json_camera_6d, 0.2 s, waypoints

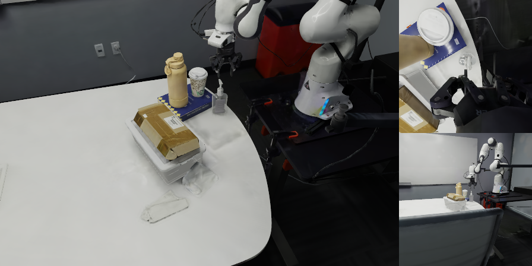R 114 -260 1279, 4 70 71, 99 -12 7, 53. Camera 935, 0 -71 -70
{"arm": {"position": [0.114, -0.260, 1.279], "rotation": [-0.136, -0.700, 0.701, 0.990, -0.123, 0.069], "gripper": 0.053}}

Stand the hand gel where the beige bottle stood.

{"arm": {"position": [0.099, -0.254, 1.279], "rotation": [-0.127, -0.695, 0.708, 0.992, -0.092, 0.088], "gripper": 0.053}}
